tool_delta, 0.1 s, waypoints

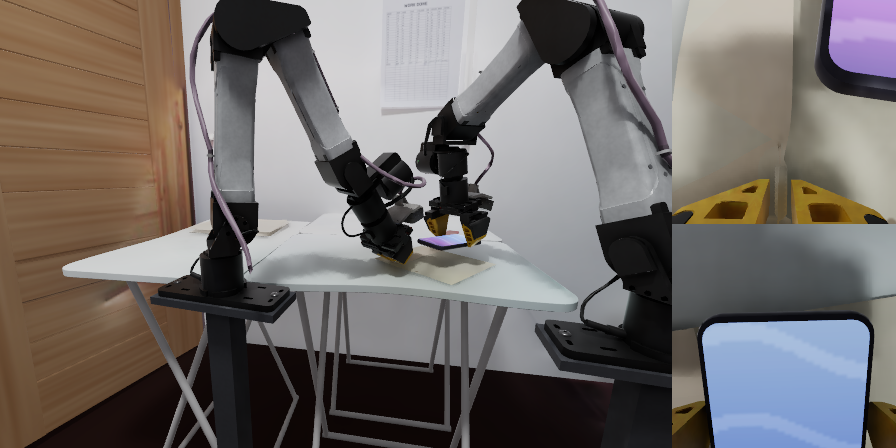R 268 168 666, 16 98 8, 51 -1 -86, 71. L 136 203 631, 49 76 43, 65 1 -76, 8. Camera 221, 0 20 98, 100 0 0

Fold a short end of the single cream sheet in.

R499499501500500498487 L500500500499501500492
